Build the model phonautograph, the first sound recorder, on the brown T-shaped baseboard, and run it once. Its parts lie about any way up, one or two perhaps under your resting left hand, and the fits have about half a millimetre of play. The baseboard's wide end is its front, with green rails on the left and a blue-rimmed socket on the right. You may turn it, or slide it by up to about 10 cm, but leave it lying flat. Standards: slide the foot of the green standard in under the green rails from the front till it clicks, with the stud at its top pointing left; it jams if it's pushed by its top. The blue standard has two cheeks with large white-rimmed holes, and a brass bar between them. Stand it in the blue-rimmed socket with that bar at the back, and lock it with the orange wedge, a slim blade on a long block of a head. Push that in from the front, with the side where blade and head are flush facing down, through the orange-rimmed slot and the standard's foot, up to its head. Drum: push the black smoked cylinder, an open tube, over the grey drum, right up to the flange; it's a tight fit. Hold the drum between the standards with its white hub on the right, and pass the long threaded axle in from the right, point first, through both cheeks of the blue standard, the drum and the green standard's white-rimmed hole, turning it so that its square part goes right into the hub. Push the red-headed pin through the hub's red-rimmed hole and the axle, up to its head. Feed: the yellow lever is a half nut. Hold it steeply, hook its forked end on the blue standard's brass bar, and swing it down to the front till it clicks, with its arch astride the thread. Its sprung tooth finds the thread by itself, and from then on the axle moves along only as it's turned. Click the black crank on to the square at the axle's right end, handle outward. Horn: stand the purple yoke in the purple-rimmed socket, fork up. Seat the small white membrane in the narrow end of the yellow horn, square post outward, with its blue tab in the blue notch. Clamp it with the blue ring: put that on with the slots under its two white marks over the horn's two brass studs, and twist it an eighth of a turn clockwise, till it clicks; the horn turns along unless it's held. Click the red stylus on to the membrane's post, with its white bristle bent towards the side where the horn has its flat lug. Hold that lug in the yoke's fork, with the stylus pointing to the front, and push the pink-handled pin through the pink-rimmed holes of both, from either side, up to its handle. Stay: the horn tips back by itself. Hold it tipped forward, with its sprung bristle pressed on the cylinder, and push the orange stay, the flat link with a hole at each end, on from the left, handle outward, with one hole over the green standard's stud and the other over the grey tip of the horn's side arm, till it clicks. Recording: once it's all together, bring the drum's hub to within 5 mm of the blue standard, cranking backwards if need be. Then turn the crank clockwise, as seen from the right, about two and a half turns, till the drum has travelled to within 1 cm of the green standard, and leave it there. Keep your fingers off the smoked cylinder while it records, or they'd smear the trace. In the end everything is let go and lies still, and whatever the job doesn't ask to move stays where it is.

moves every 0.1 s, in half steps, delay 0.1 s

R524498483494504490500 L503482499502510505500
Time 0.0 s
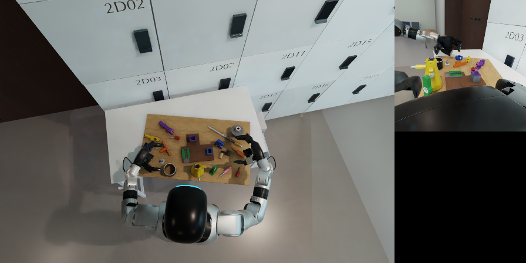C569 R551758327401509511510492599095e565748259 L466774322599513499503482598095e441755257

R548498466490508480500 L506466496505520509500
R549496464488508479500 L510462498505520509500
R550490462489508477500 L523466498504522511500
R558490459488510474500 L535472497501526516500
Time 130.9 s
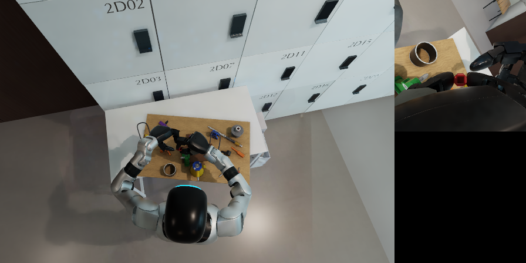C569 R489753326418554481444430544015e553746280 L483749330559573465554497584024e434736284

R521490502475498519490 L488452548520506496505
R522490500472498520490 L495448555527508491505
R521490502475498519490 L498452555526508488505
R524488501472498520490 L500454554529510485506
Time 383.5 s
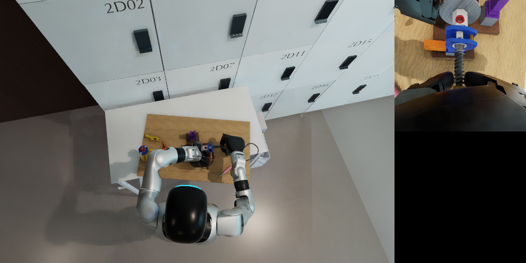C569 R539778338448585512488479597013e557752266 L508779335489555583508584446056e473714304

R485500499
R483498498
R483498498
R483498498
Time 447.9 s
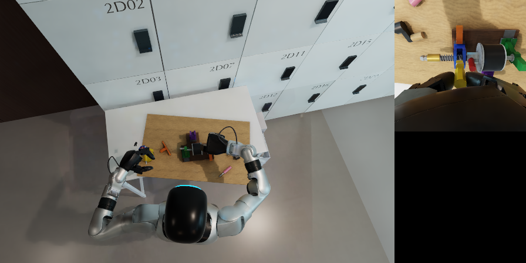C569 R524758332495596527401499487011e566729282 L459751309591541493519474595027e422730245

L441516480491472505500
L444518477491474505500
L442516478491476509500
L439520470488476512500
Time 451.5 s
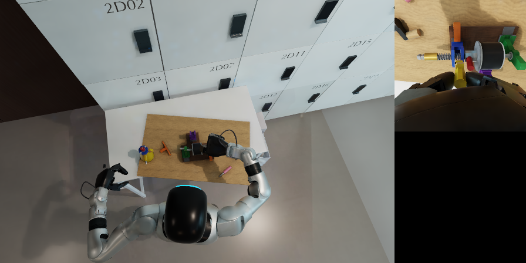C569 R523758332493594534401497487011e567731279 L432762296581557515484497599027e426724230

R504508511
R504506506
R503502504
hold
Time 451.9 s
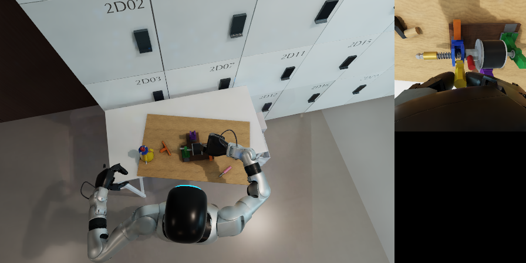C569 R524759333492593535401496488011e567732279 L432762296581557515484497599027e426724230

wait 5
R501500503
R501504503
R500506504
R498506504
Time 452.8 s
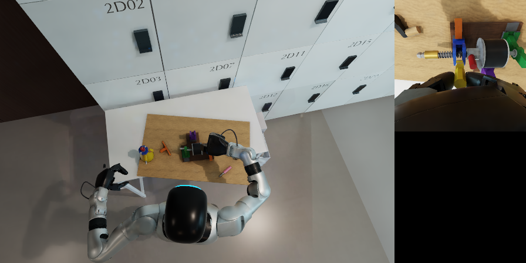C569 R524759333493593535401497488011e567732280 L432762296581557515484497599027e426724230

R496508503
R496506503
R496508503
R498510504
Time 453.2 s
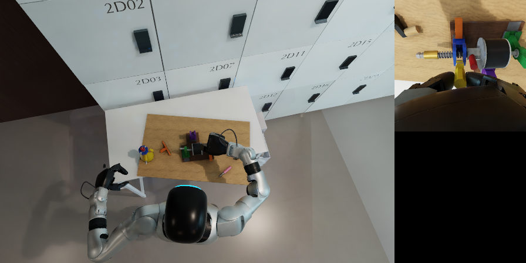C569 R524760334493593535401497488011e566732280 L432762296581557515484497599027e426724230

R498510504
R498506504
R498506504
R496506503
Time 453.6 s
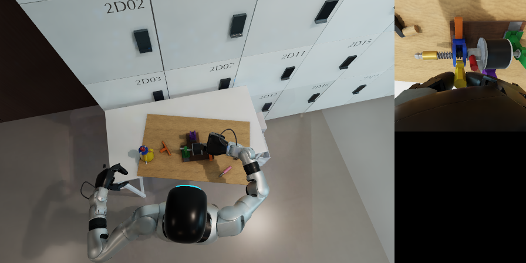C569 R524762335493593535401497488011e566732280 L432762296581557515484497599027e426724230

R496508503
R498506504
R498506504
R498506504
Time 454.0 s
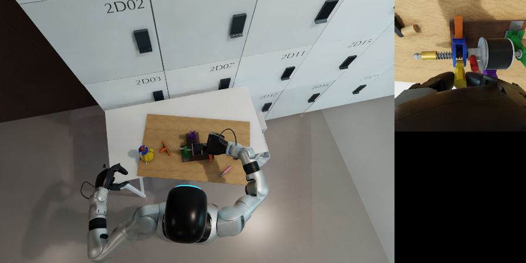C569 R524763335493593535401497488011e565733281 L432762296581557515484497599027e426724230

R496508503
R496506503
R496506503
R496506503
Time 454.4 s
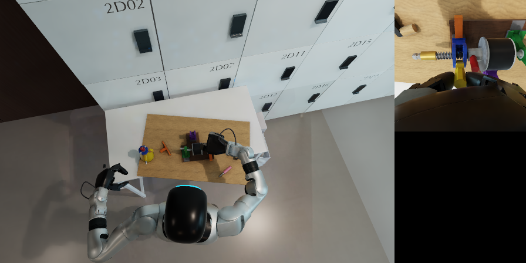C569 R524764336493593535401497488011e565733281 L432762296581557515484497599027e426724230

R496506503
R497506501
R497504501
hold
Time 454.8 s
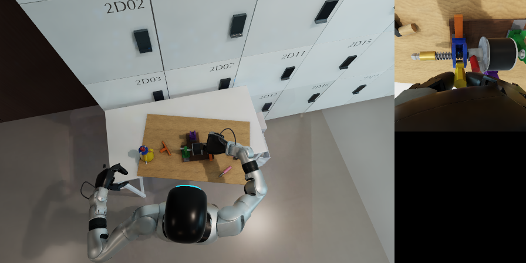C569 R524764336493593535401497488011e564733281 L432762296581557515484497599027e426724230

hold
hold
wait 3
R501502494513500502492
R502504487525500503492
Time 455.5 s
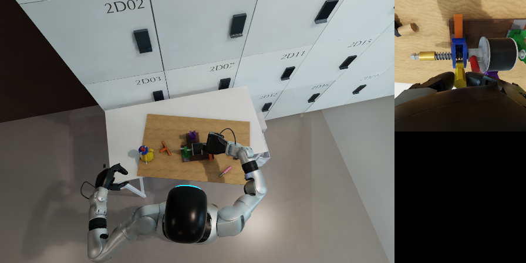C569 R524765336493593536401497488011e565733281 L432762296581557515484497599027e426724230

R502502487526500502492
R500504487527500500492
R500504487530500502492
R502504487525500503492
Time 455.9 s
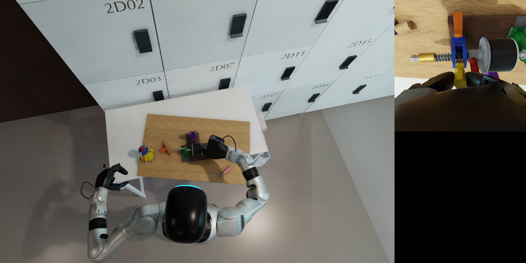C569 R524765334491586549401496489011e567737275 L432762296581557515484497599027e426724230

R502506487526498502492
R502506487530500503492
R501504489526500502492
R501506489528500502492
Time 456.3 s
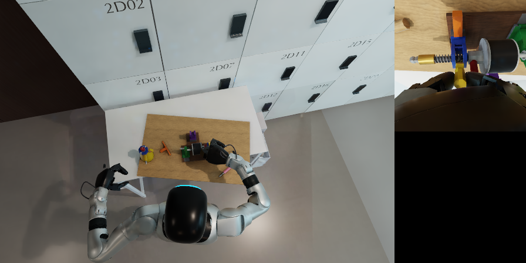C569 R524766332489577563401496488011e568740269 L432762296581557515484497599027e426724230

R501508489532500502492
R500506491528500502492e508500484
R500506491528500502492e508496488
R499512488530500503492
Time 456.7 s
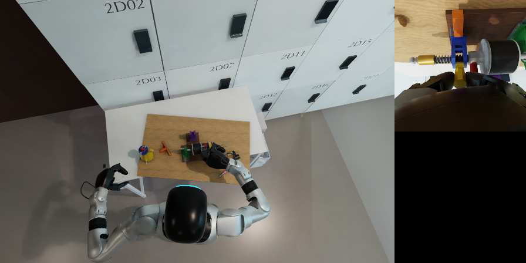C569 R524768331489566575401497487011e569743265 L432762296581557515484497599027e426724230

R501510489524502505492
R501510489526500502492
R499514488528500502492e492512494
R501512489525500503492e494506499
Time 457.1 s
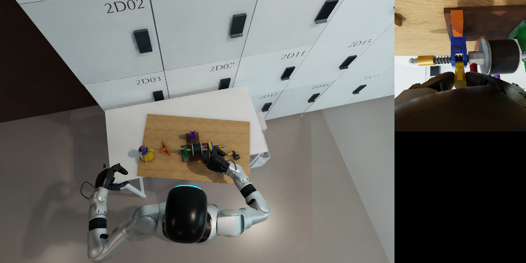C569 R524769330487553584401496488011e568744263 L432762296581557515484497599027e426724230

R501514489526500502492
R500518487528500502492
R499516488524500501492
R499518488524500501492
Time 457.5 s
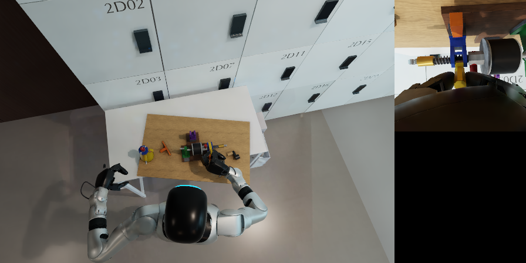C569 R524770329487537592401495488011e566747263 L432762296581557515484497599027e426724230

R499520488528500502492
R500520491524500501492
R500500500500500500492
R500500500500500500492
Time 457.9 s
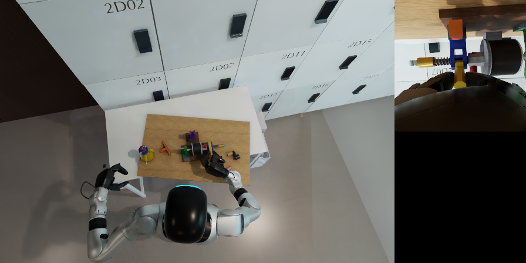C569 R525772328487522597401495487011e561750264 L432762296581557515484497599027e426724230

R496500498
R499504497
R498506495
R498504495
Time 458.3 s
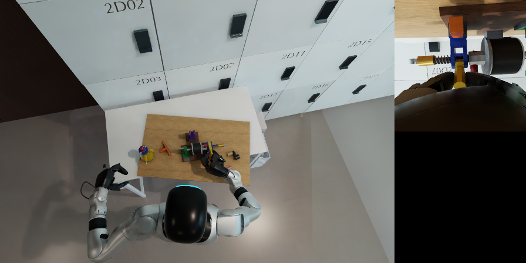C569 R524771329487522597401495488011e561750264 L432762296581557515484497599027e426724230

R498504495
R501510489499498497492
R503518486
R502516487
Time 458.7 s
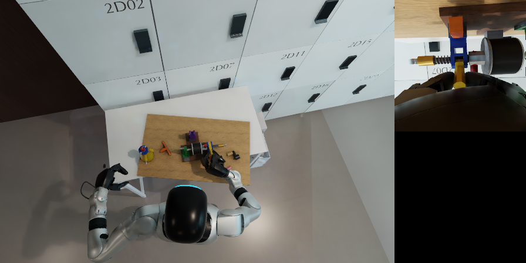C569 R525771328487521597401495488011e561750264 L432762296581557515484497599027e426724230

R504520487496498494492e506494505
R503524484495498493492e510490507
R506526483494498495492
R504528482495498496492
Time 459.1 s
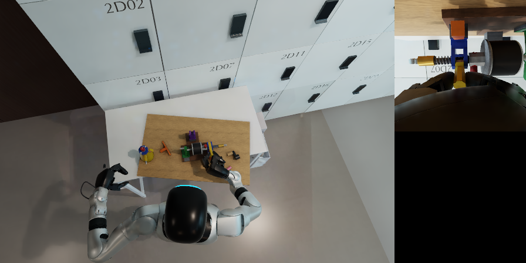C569 R525772328487520597401498487011e561749265 L432762296581557515484497599027e426724230

R506528483499498497492
R505526485505500498492
R504526487511500501492e472516507
R505520489507500499492e480508508
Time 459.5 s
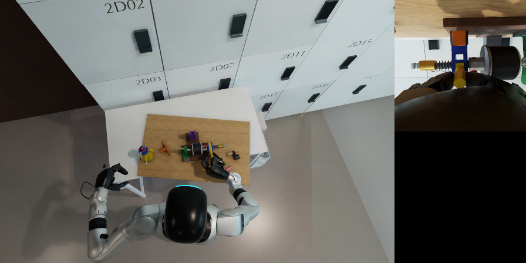C569 R525774327486516598401498487011e559751266 L432762296581557515484497599027e426724230

R503522488
R503520488493500496492
R505520489493500496492
R503520488491498496492
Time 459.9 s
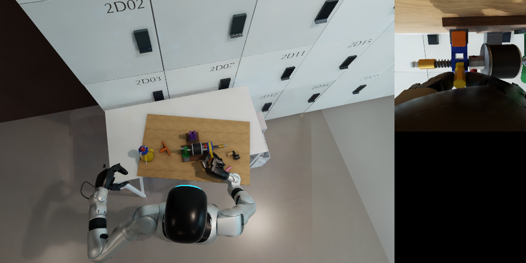C569 R525774326486511598401498487011e557752267 L432762296581557515484497599027e426724230

R503520488491498496492
R503520488492500498492
R503520490493500496492
R504518491493500496492
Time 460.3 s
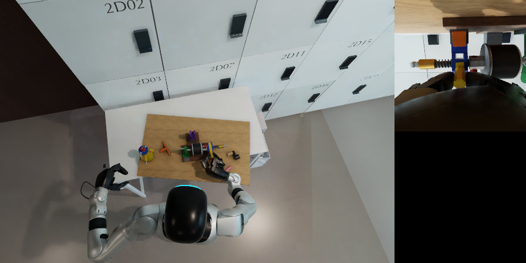C569 R525774326486511598401498486011e557751267 L432762296581557515484497599027e426724230

R503520490492498498492
R503518490492498498492
R502512492496500498492
R501504494500500500492
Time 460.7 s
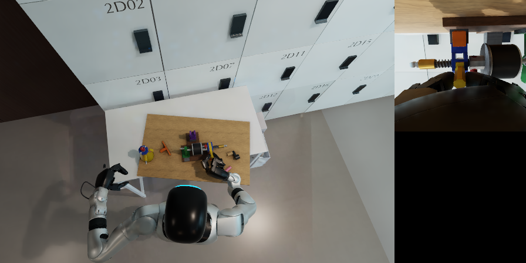C569 R525774326486511598401498486011e557752267 L432762296581557515484497599027e426724230

R501506494498500499521
R501506494498500499521
R501506494498500499517
R500504496500500500511
